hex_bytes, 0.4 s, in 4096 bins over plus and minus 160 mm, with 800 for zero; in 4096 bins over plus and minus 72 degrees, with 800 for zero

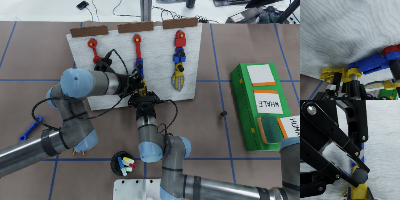R -25 687 303, -12 38 92, 99 -1 13, 30. L -33 631 300, 52 78 35, 58 -63 52, 21. Camera 797, 1 94 35, 100 -2 0

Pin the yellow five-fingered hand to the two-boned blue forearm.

800800800800800800D6E8277FE829800800800F16
